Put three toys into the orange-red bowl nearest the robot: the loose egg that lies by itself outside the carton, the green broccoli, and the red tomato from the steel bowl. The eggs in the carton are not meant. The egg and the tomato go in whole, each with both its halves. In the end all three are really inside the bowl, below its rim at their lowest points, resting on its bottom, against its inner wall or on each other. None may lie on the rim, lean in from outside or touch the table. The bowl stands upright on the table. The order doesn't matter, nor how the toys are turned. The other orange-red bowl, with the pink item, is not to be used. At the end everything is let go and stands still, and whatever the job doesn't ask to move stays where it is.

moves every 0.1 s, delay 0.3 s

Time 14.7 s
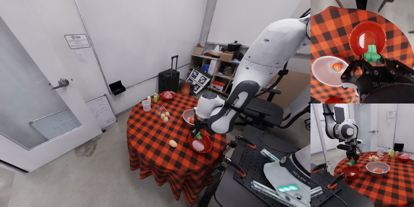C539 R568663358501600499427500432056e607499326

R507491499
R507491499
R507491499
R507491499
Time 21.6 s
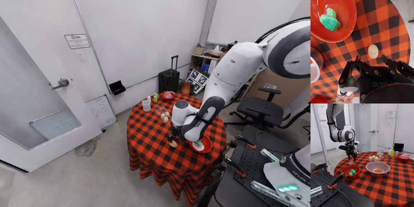C539 R530673356498600501423500437077e587515324

R498506496
R498506497
R498505497
R498505497
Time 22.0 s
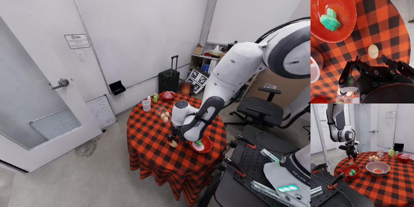C539 R530674355499600501422500437077e587515324

R498504497
R498504497
R499504498
R499504498
R499504498
R499504498
R499504498
R499504498
R498503498
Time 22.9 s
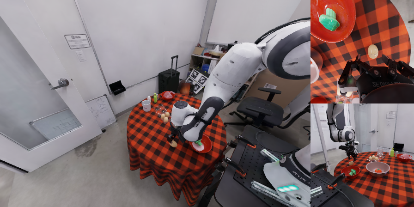C539 R530674355499600501422500437077e586515324

R498502498
R499501498
hold
hold
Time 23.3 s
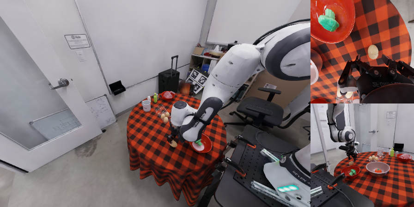C539 R530675355500600500422500438077e586516324

hold
R496502495500494500500
R492504492500488500500
R491513491500480500500
R492522493500475500500
R496526497500481500500
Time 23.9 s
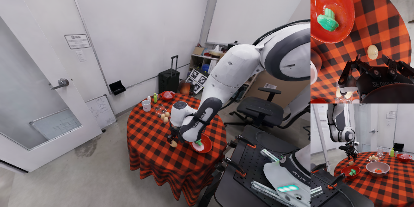C539 R529675354500600500423500436077e585517324

R497527501500488500500
R497522503500493501500
R496516504501495502500
R496510505501497503460
